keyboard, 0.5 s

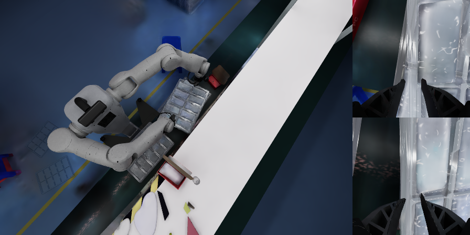R -32 1090 255, 16 96 24, 41 -29 86, 27. L 182 1082 606, 2 100 3, -44 3 -90, 27. Camera 1224, 0 96 27, 100 0 0

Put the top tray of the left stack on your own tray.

R> f13 x1 L> a1 f14 x1
